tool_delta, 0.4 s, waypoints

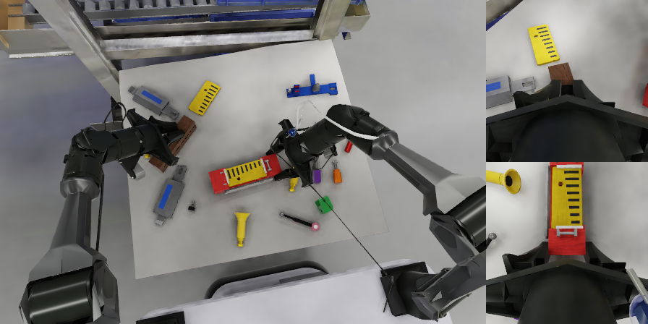R 85 729 200, -52 84 -16, -29 0 96, 50. L -155 688 271, 54 70 46, 67 -2 -74, 14. Camera 750, 1 96 27, 100 -1 0

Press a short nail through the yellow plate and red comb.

R500500500500500500458 L532539490493498509486
